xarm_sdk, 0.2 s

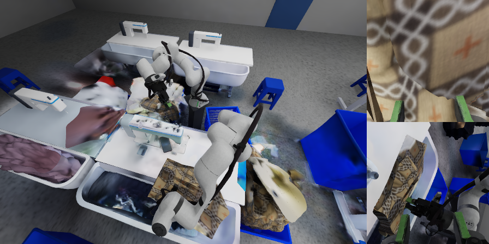R 397 38 431, -21 82 -53, -12 52 84, 50. L 546 441 73, -36 -51 -78, 69 42 -59, 55. Camera 562 629 1078, -25 -54 -80, -91 42 0
right.set_servo_cartesian([397.0, 38.1, 431.2, 122.3, -0.5, -165.8])
right.set_gripper_position(466)
left.set_servo_cartesian([546.0, 441.4, 72.5, -143.1, 11.4, 129.8])
left.set_gripper_position(515)

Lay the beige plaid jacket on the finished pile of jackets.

right.set_servo_cartesian([396.9, 38.1, 431.3, 122.3, -0.6, -165.7])
right.set_gripper_position(472)
left.set_servo_cartesian([545.6, 438.4, 71.9, -144.3, 11.4, 130.2])
left.set_gripper_position(516)
